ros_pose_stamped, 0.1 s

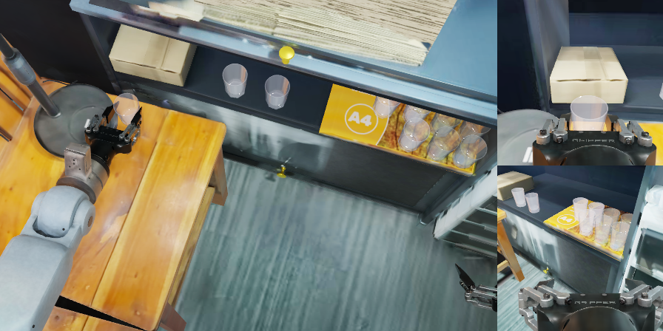R 295 -339 128, 78 19 -60, 26 -97 2, 104. L 664 282 48, 84 -31 -44, -35 -94 0, 48. Camera 124 84 1196, 33 -3 -95, -9 -100 0
right_pose: {position: {x: 0.2953, y: -0.3394, z: 0.1280}, orientation: {x: -0.885, y: -0.122, z: -0.446, w: 0.047}}
right_gripper: {position: 0.1036}
left_pose: {position: {x: 0.6642, y: 0.2822, z: 0.0479}, orientation: {x: 0.835, y: -0.149, z: 0.522, w: 0.093}}
left_gripper: {position: 0.0478}

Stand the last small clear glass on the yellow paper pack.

left_pose: {position: {x: 0.6636, y: 0.2812, z: 0.0544}, orientation: {x: 0.834, y: -0.148, z: 0.523, w: 0.093}}
left_gripper: {position: 0.0302}
